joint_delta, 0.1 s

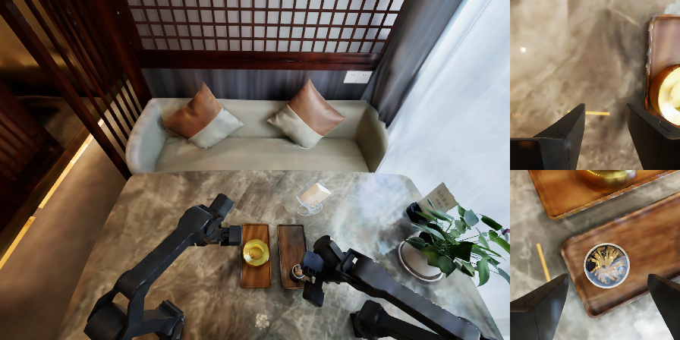R joints 45 56 36 -43 -9 -18, 145 -128 94, 20 43 -88, 91 -42 1, 66. L joints -31 81 67 -66 -5 -31, 240 179 136, 19 -2 -98, 0 -100 2, 34. Camera -42 61 877, 63 -2 -78, -1 -100 2

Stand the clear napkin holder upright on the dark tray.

R500500500500500500501 L498501502498497495501
